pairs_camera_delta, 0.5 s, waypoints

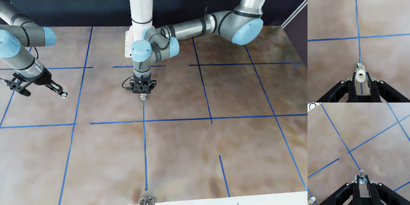R -471 -55 706, -3 42 91, -88 -44 17, 24. L -58 -67 808, -4 42 91, -100 -4 -3, 37. Camera 805, 4 -42 -91

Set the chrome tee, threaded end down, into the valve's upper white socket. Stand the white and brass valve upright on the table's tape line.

R: grip=-24 | L: position x=+18 y=-27 z=-53 grip=+51
